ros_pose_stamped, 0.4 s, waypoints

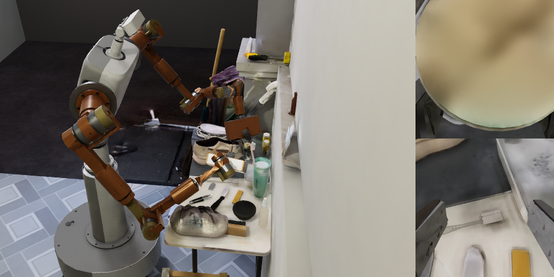R 468 -56 126, 17 70 -69, 97 -24 0, 46. L 529 76 119, 24 -46 -86, -89 -46 0, 34. Camera 519 -1561 1300, -9 82 -56, 99 10 0
right_pose: {position: {x: 0.4679, y: -0.0562, z: 0.1255}, orientation: {x: -0.725, y: -0.566, z: -0.310, w: 0.243}}
right_gripper: {position: 0.0465}
left_pose: {position: {x: 0.5289, y: 0.0765, z: 0.1188}, orientation: {x: 0.823, y: -0.501, z: 0.230, w: 0.140}}
left_gripper: {position: 0.0342}

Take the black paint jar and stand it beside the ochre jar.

right_pose: {position: {x: 0.4798, y: -0.0883, z: 0.1047}, orientation: {x: -0.762, y: -0.572, z: -0.242, w: 0.183}}
right_gripper: {position: 0.0446}
left_pose: {position: {x: 0.5603, y: 0.1050, z: 0.1108}, orientation: {x: 0.910, y: -0.315, z: 0.254, w: 0.092}}
left_gripper: {position: 0.0000}
